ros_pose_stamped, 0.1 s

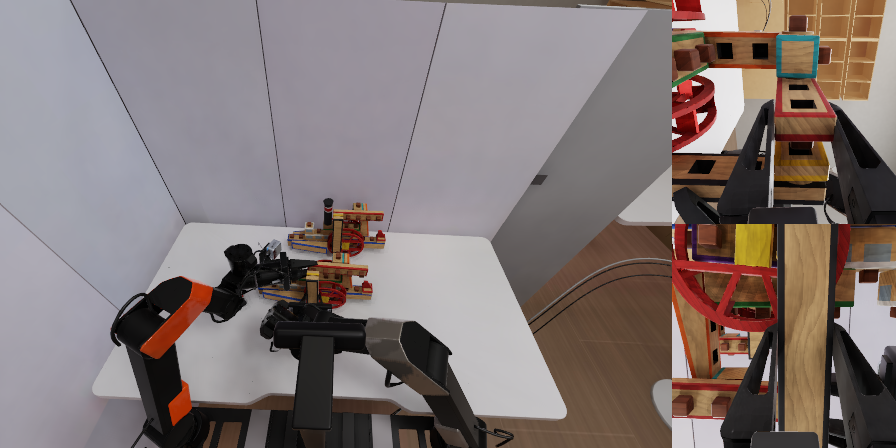R 280 36 128, 87 0 -49, 1 100 1, 31. L 331 37 194, 26 -97 -3, 1 -3 100, 31. Camera -100 -13 808, 70 -1 -72, 3 -100 4
right_pose: {position: {x: 0.2803, y: 0.0363, z: 0.1280}, orientation: {x: 0.005, y: 0.864, z: 0.003, w: 0.504}}
right_gripper: {position: 0.0310}
left_pose: {position: {x: 0.3311, y: 0.0373, z: 0.1941}, orientation: {x: 0.713, y: 0.095, z: 0.089, w: 0.689}}
left_gripper: {position: 0.0314}

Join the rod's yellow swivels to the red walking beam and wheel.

right_pose: {position: {x: 0.2829, y: 0.0350, z: 0.1294}, orientation: {x: 0.006, y: 0.864, z: -0.002, w: 0.504}}
right_gripper: {position: 0.0000}
left_pose: {position: {x: 0.3310, y: 0.0376, z: 0.1942}, orientation: {x: 0.713, y: 0.096, z: 0.089, w: 0.689}}
left_gripper: {position: 0.0000}
